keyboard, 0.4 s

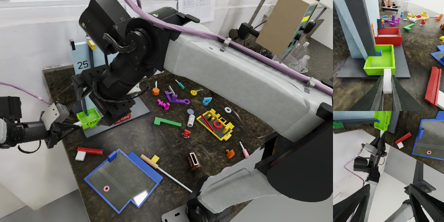R -101 338 276, -50 87 4, 70 43 -56, 65. L -203 561 378, 74 39 55, 60 0 -80, 12. Camera 597, 15 74 66, 98 -20 0

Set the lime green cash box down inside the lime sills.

R> x1 L> d8 w6 x12
